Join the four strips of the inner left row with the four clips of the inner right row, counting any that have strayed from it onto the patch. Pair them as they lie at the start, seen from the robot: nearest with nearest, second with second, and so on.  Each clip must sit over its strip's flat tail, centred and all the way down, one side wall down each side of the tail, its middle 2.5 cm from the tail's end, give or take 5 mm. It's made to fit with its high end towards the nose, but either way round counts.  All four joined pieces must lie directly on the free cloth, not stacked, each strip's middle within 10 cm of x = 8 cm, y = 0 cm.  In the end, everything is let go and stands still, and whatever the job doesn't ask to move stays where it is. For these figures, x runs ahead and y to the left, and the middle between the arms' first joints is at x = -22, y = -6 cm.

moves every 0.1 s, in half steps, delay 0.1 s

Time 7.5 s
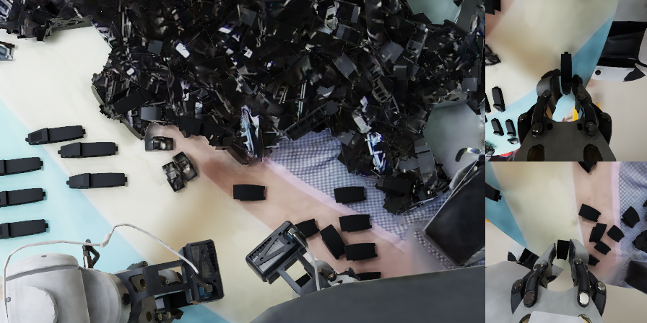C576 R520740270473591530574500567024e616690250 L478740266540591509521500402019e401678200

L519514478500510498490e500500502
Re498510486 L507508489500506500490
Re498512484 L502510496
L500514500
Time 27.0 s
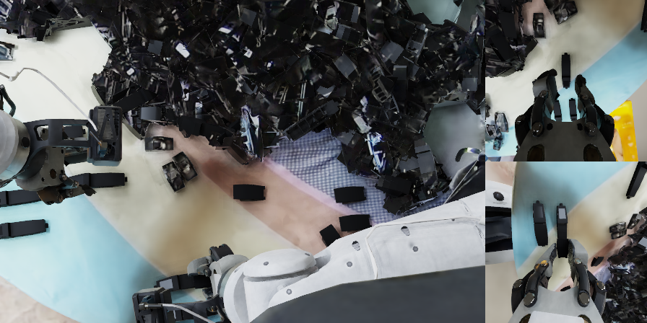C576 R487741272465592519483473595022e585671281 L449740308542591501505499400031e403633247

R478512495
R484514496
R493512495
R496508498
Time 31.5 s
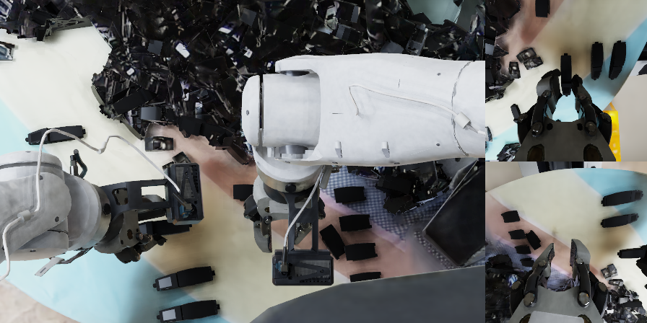C576 R514736283501592461400499496030e570628288 L474739289541591506512501401019e403627247

R521502513500478498500 L526526471e505522509
R521502513500476498500e473484492 L510524483e501522504
R527504513500468500500e473484492 L501528492
R525502513502478498500 L499522496
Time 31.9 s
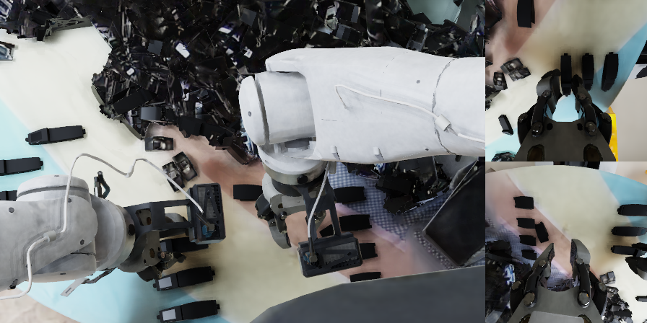C576 R519737286509592461403499475030e566626287 L479744284541591505513500401019e405631249

R519502508500482498500 L499514496
R519502506498478500500 L498512498
R519504508500480500500 L498512498
R513502508500486498500 L498510498
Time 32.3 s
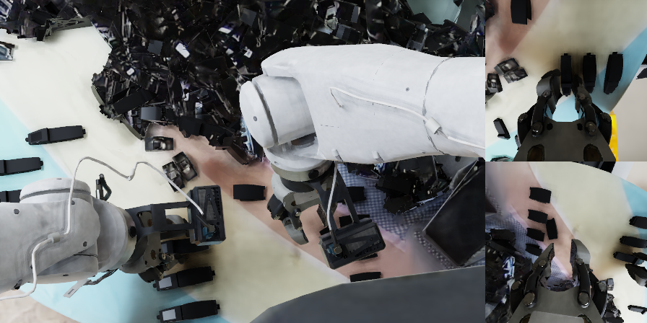C576 R523738288515592463408499460030e563625286 L479746284541591505513500401019e405633249

R509500505500486498500 L499506496
R509502505500486500500 L499504496
R513502506500486500500 L499504496
R513502506498486498500 L499504496
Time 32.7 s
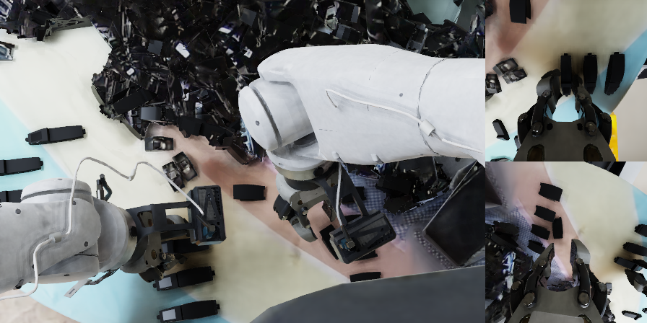C576 R526739289519592465413499451030e562625286 L479747284541591505513500401019e405633249

R510502503498488498500 L499502496
R504502502
hold
hold
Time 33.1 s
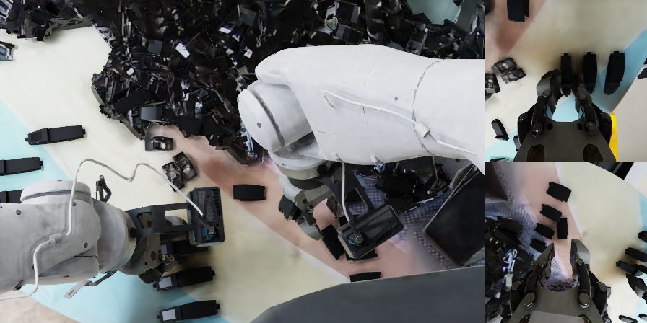C576 R527739290522591465416500446030e561625286 L479747284541591505513500401019e406633250

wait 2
R500512498 L500500500500498500514
R501526496 L500500500500498500514
R502530496 L498498500500500500512
R502526496
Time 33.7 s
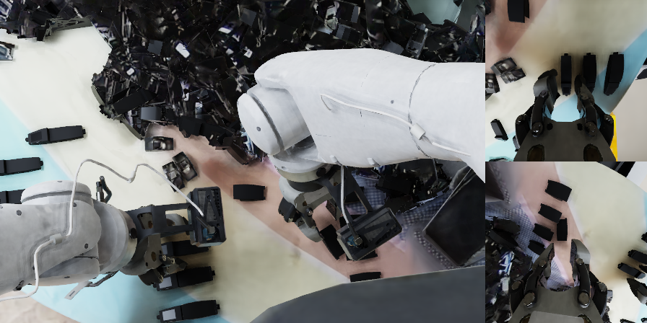C576 R528742289522591465416500446030e560627286 L479747284541591505514500401030e406633250

R503518494 L498486500
R503512490 L498476500
R505508489502496500500 L486464512
R506506487500492502500 L475456525
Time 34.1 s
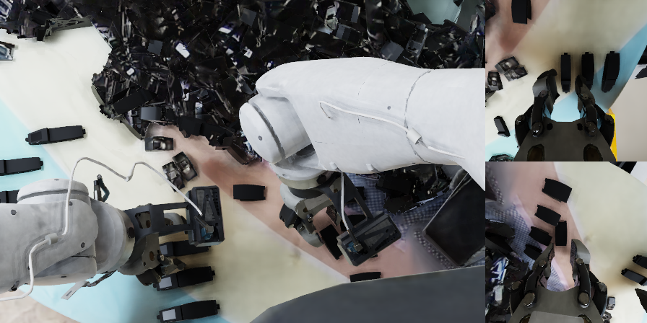C576 R528745288522591466416500445030e560629286 L478744284541591505513499401032e405631248

R503504490500488500500 L460462541
R501504494502486500500 L451474550
R499502496500488500471 L445484555
R498500498500490500471 L443488553e489506489
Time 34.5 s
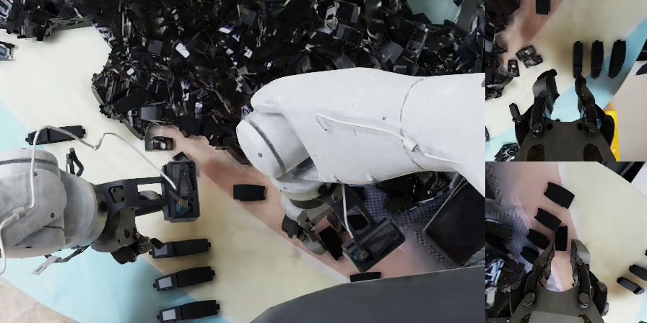C576 R529746286525591468421500438026e559629286 L471738291542591505513499401032e402627245

R496498499500502500480 L443492553e491510491
R494496497500514500480 L445496553
R486492498500528500480 L443500553
R482492500500536502490 L443502553
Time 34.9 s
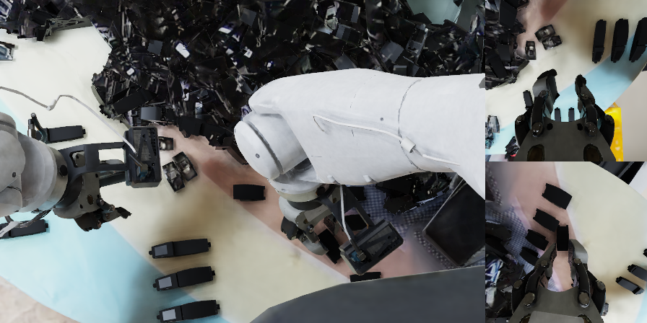C576 R528746285524591466418500442022e559629286 L460736301542591505513499401032e401628244

R478486499502538502490 L445502551
R478480497502538500490 L445504551
R478478497498538504490 L445506551
R482482500497538506490 L445508549
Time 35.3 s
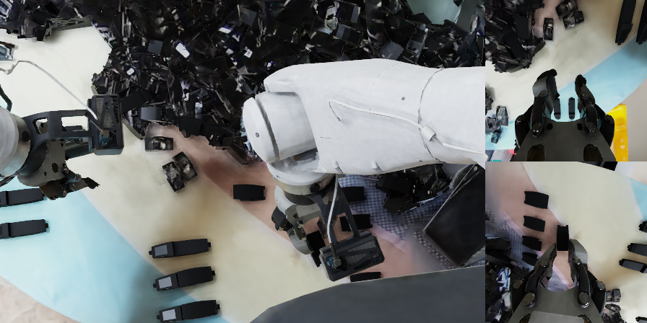C576 R524743284514591461406500467022e564628287 L449737311542591505513500401032e403630247

R484484500497538506490 L445510549
R482484498497536508490 L445512549
R482484500497536508490 L450514548
R482484498497538506490 L452514544
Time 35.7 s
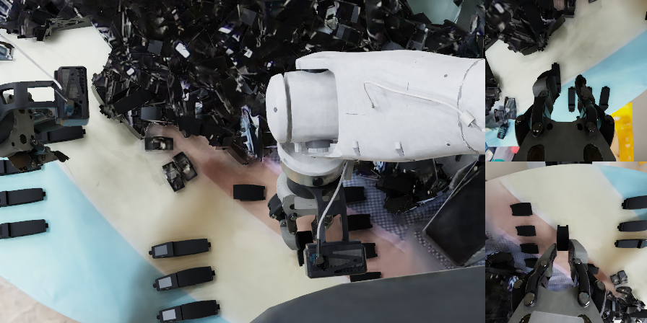C576 R520740285499591458400496493022e573628288 L438738320542591505513500401032e407635251

R480486497497538506490 L473510525
R480488495497536508490 L489504509e516492514
R480490497499536508490e529488498 Le514484514
R480490495499538506490e523482497 L496498501
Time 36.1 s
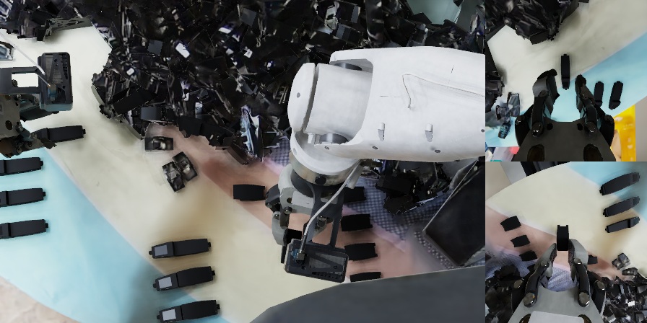C576 R515738284483590459403491521022e582629288 L434740324542591505514499401032e411637255

R486490500499536504490 L498500502
R484492498499536506490
R480492499501538506490
R478494495501536506490 Le515486512
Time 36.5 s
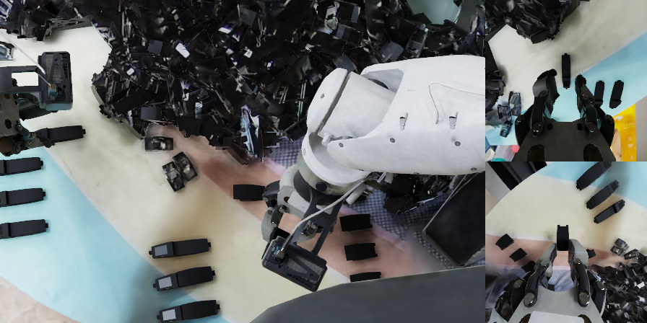C576 R512736284471589465411488543022e586628288 L434740324541591506513500401032e412636255

R478496497501536506490 Le516484514
R480498495501536506490 L494498501
R480500495501536506490
R481500494499536506490
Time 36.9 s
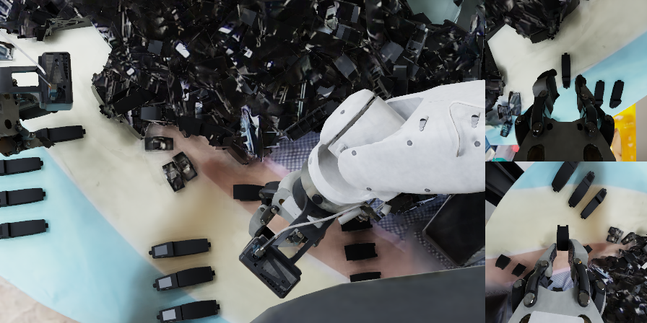C576 R506736285457588478429483568022e592628287 L434740324541591505513500401032e414635257

R481502494501536506490
R481506494501536504490 Le517486512
R483508490501536504490 Le519486512
R483506492501534504490 L496500499
